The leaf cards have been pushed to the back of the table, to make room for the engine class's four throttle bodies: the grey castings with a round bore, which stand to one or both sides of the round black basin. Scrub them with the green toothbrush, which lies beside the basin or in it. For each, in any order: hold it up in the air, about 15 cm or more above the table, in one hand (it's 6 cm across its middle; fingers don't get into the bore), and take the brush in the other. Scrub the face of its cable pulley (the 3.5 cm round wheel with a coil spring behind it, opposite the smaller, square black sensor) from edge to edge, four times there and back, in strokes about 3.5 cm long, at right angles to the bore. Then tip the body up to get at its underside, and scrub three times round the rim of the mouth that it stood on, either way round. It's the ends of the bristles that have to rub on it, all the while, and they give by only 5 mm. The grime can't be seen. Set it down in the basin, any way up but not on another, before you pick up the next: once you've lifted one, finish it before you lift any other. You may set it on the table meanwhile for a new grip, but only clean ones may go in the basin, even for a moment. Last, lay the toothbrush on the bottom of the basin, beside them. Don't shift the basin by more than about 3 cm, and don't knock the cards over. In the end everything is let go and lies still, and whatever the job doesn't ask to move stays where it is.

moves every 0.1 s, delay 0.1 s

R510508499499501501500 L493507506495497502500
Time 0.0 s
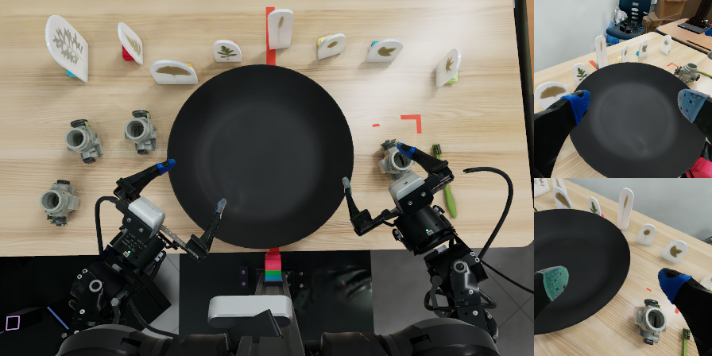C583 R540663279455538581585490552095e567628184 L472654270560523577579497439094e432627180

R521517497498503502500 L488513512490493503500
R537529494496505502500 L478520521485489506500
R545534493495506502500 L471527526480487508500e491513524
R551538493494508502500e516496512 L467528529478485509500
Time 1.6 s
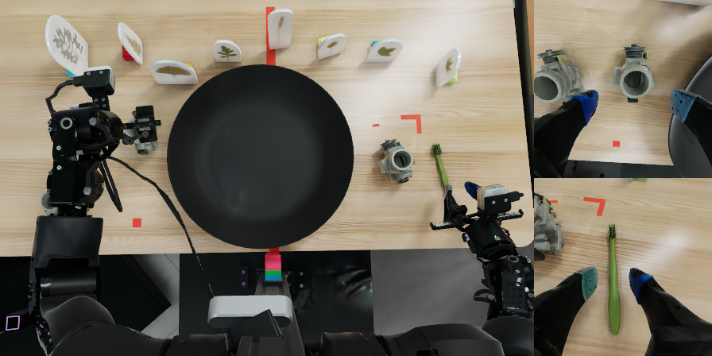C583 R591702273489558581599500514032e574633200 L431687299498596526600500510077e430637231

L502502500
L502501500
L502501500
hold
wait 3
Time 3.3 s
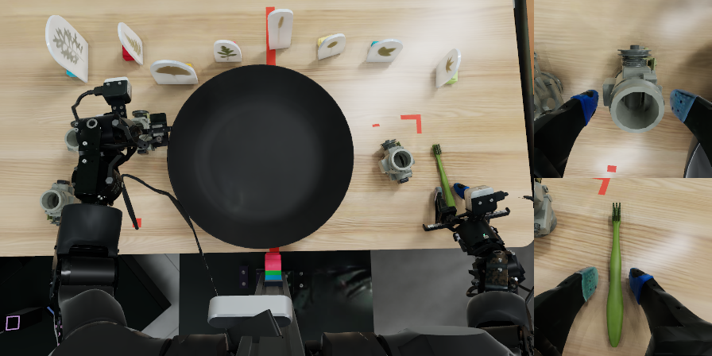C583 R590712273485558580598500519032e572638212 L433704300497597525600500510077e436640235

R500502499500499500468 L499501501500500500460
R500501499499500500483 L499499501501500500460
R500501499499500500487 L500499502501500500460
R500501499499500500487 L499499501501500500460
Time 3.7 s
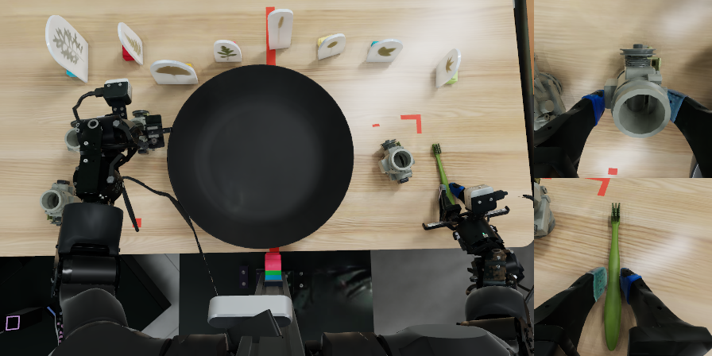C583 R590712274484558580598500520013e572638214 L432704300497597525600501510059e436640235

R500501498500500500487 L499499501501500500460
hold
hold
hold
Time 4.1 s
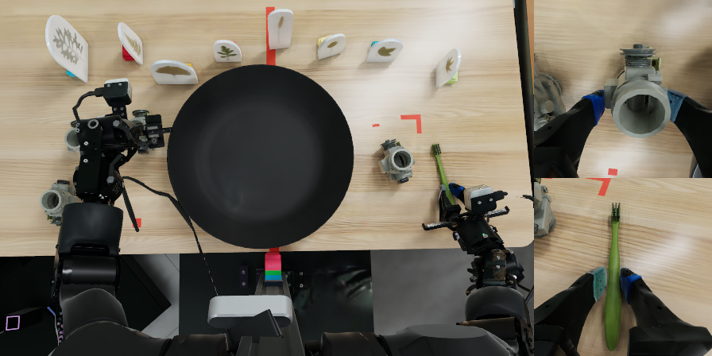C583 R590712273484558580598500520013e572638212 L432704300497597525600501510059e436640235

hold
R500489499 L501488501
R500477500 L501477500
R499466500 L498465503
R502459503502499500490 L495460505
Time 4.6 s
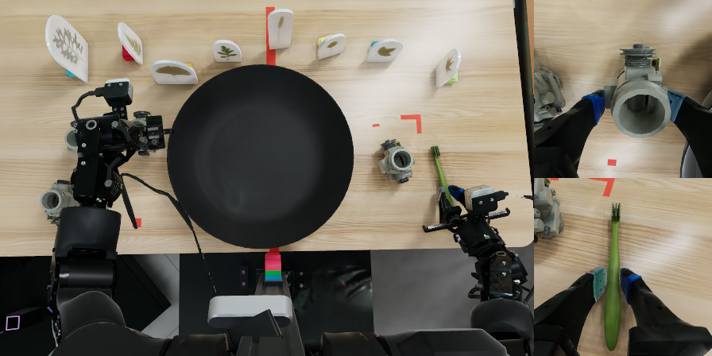C583 R589706272484560579598501519013e574634205 L433698299498597523600500509059e434639233

R499457503502498499490 L498459504
R497456504504497497490e517469478 L501459503
R486451511510493491490e515469481 L509457502504500497490
R475448515514488485490 L515453503508501494490
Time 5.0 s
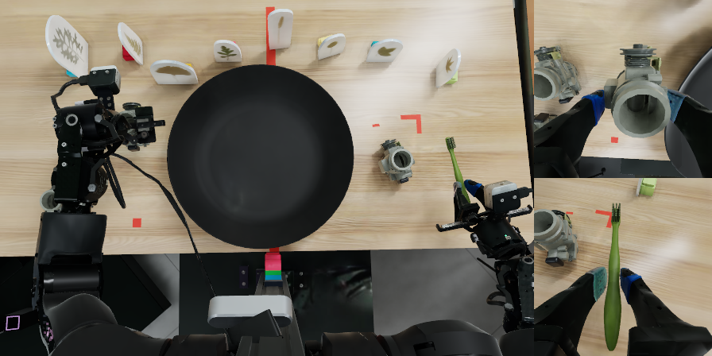C583 R589689274485557581597493523013e579625195 L435683299499597524600499509059e430637232

R467451519517485484490 L520460500508502493490e484490493
R466457521519484482490 L522469496506502494490e483489494
R466463523520485482490 L522477496506503495490
R466468522519485483490 L525481496506503493490
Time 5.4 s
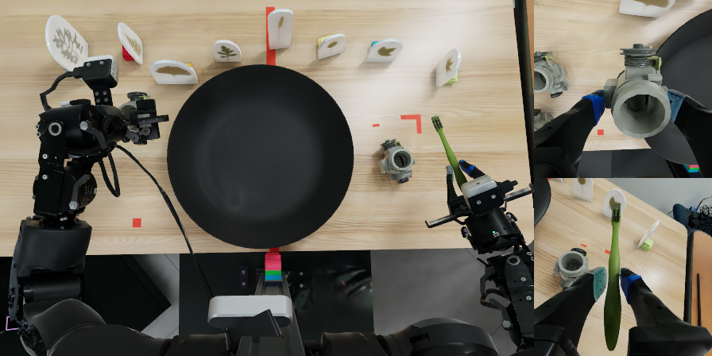C583 R576672282480539590585461536013e581620192 L444670298510594534599488505059e426635230

R465472521519485483490 L525485496505502493490
R464473523520484483490 L525486496505502493490e493495496
R464475523520484484490 L527488496506502492490e492495495
R465476523520485484490 L523490496505502494490
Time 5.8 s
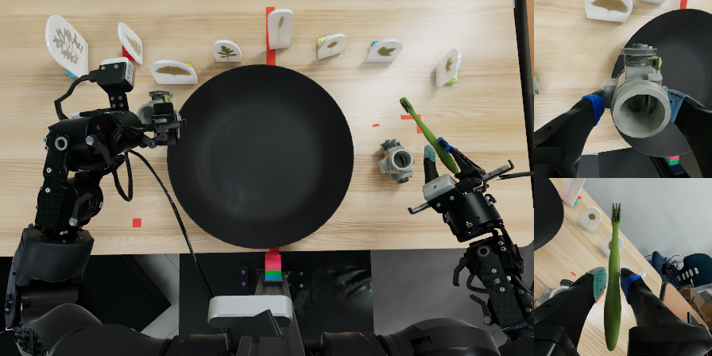C583 R563663289468522592562432538013e581623196 L455666296521590539597477500059e426635228

R465477522520485483490 L525491496505502493490
R465478521520485483490 L528490496505502492490
R465480521519485483490 L529490495505502492490
R465481521519485483490 L528490496506501492490
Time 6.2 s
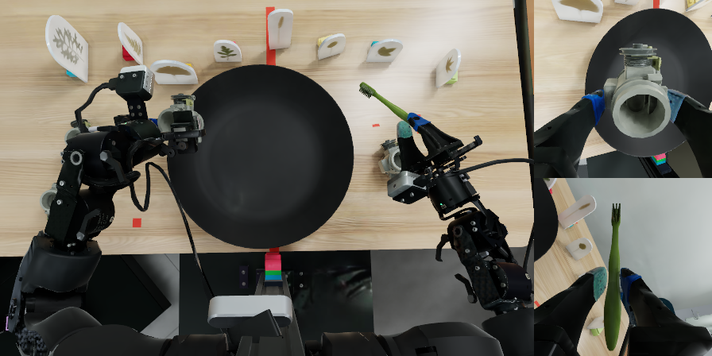C583 R549656297452508588533410527013e580627204 L465664294530585543595468496059e427636225

R466481520520485484490 L529491495505501492490e506506496
R467481519520485483490 L529491495505501492490e508506497
R467482518519485483490 L530491495505502492490
R467482518519485483490 L532492494504502492490
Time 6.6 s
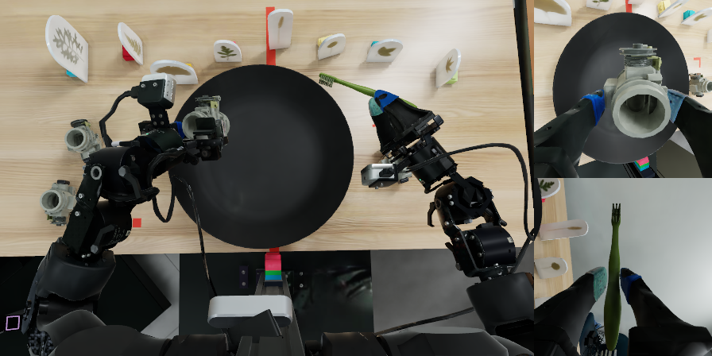C583 R535650304436500577505400504013e578632214 L476661292540578548591458493059e430640224

R468484515519485483490 L533491494504501492490
R469485514519485483490 L535490493505501492490
R470487511518486483490 L536489492505501492490e527515492
R472487510518486484490 L536489491504501491490e531516490
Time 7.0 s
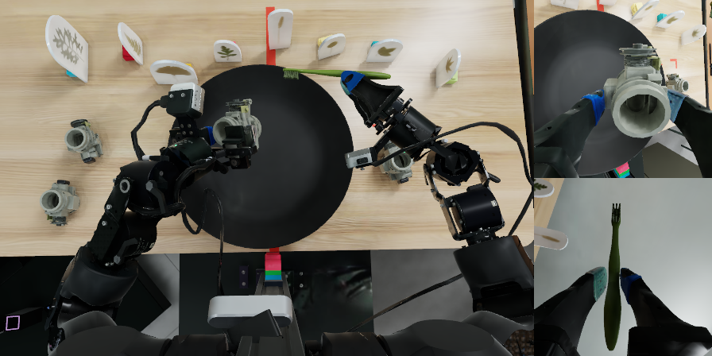C583 R522645310422500562481405476013e576634224 L489659290547571552586451490059e437644222

R483493499511491490490 L535489491503501491490
R494499491504496496490 L532490493504501492490
R498505486501497498490 L526491495504500494490
R499506487 L521492495503500495490e525507491
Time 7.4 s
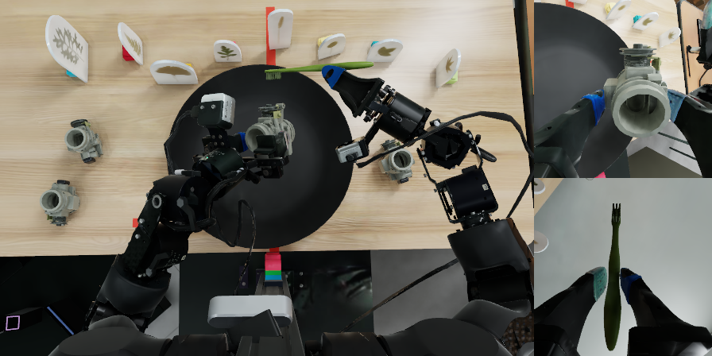C583 R518644308417501556475410465013e575634228 L501657287554564554581443488059e446648219

R499502491 L512493498502501497490e519505493
R499501495 L506494499
R499500498 L500495502
L501495502
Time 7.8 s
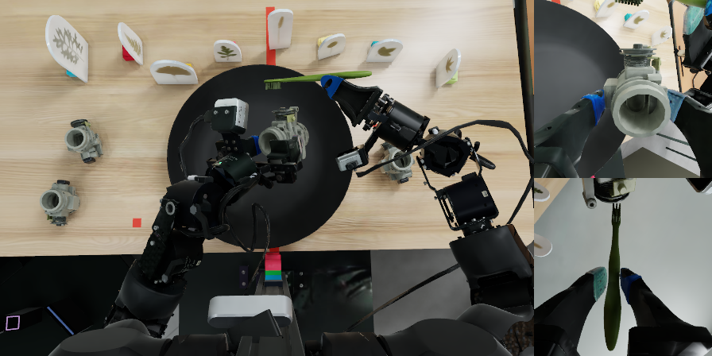C583 R518644306417501555475410465013e576634226 L504657286556563554580441486059e451649217

L501495502
L501495502
L500496501
L500496501
L501498501
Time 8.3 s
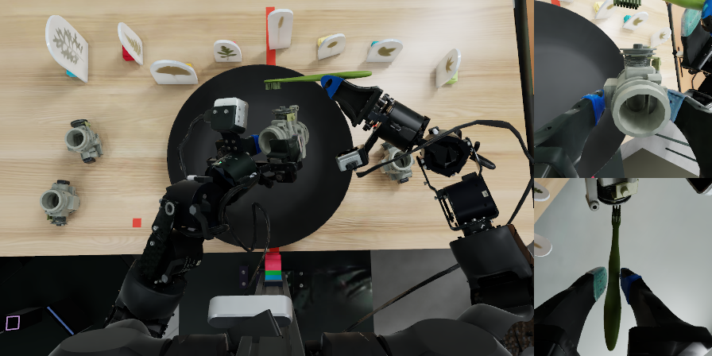C583 R518644306416501555475410465013e576634226 L504656286556562555580441486059e451649217

hold
hold
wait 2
R500504494
R500508489
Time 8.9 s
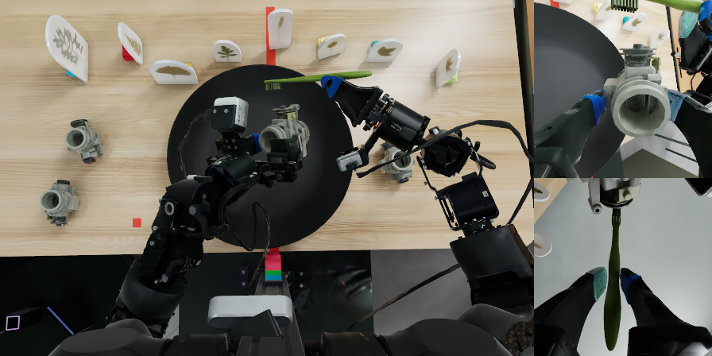C583 R517644305416501554476410464013e576633225 L505656287556562555579441486059e451649217

R500510486
R501508486
R501505488
R502504491
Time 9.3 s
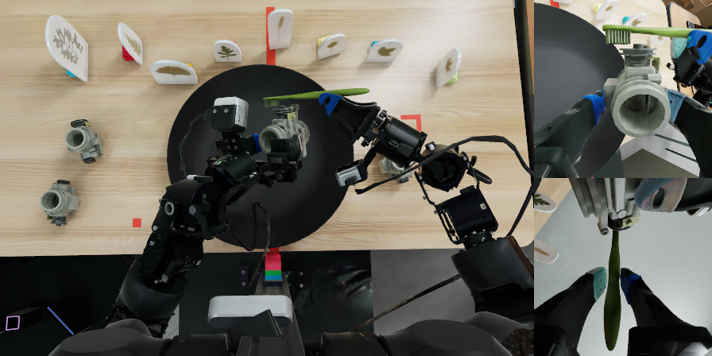C583 R518648300416502554475410465013e577633222 L505656287556562555579441486059e451649218

R501502495
R500502497
hold
hold
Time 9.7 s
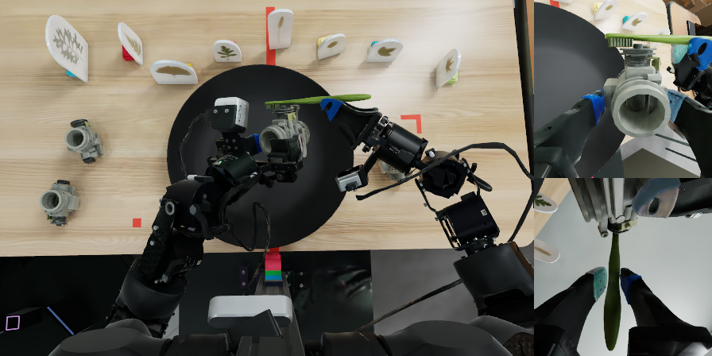C583 R518648299416501555476410464013e578633220 L505656286556562555579441486059e451649218

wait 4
R502500500
R505498500
R513491499
R519486497
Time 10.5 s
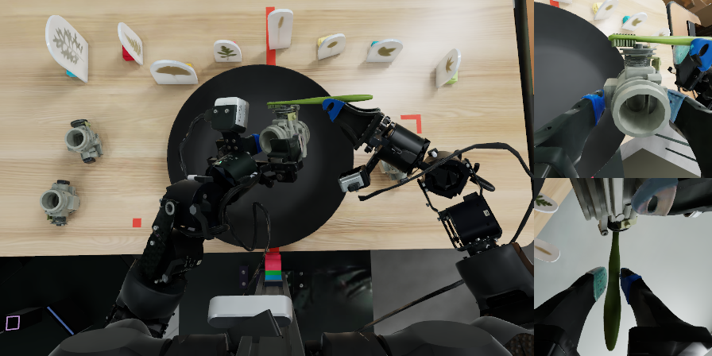C583 R520647299416502554475410465013e579631220 L505656286556562555579441486059e451649218

R517488497
R511492497
R501498500e496505496
R494503502e491511499
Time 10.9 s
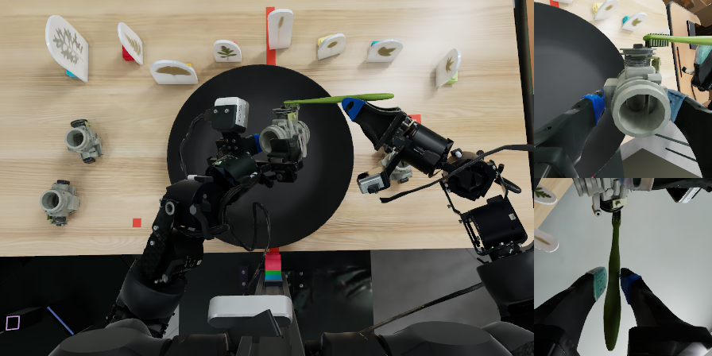C583 R525643298416502554474411464013e581629219 L505656286556562555579441486059e451649218

R485510504
R480516505
R482513504
R488509503
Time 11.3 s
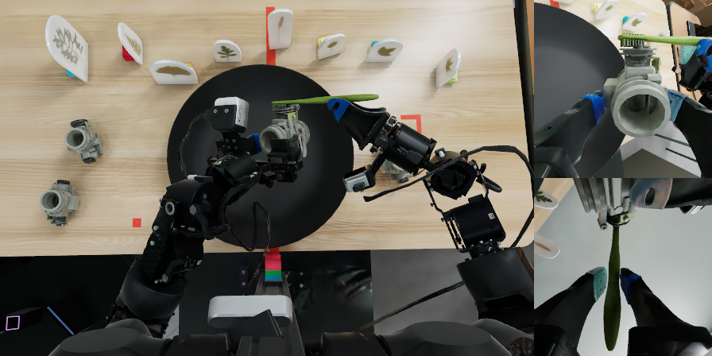C583 R519648299416501555475410464013e577633219 L505656287556562555579441486059e451649218

R498502501
R505497499
R514489498
R521485496
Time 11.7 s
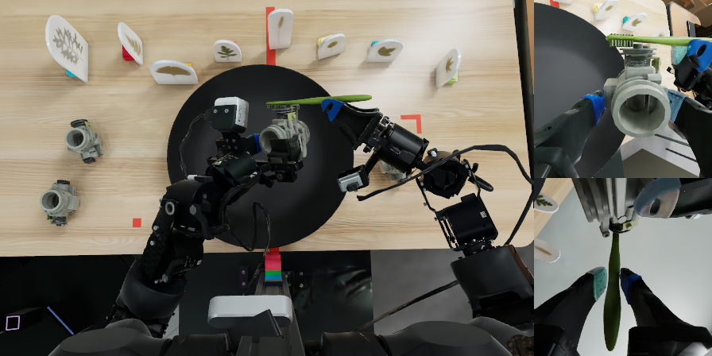C583 R520647298416501554476410464013e577633219 L505656286556562555579441486059e451649218

R518487497
R511492497
R501498500e496505497
R494504502e491510499
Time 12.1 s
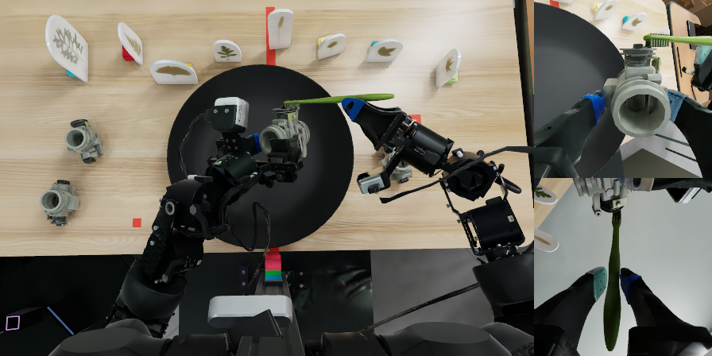C583 R525643298416502554474410464013e580631218 L505656286556562555579441486059e451649218

R485510504
R479516505
R482512504
R488508503
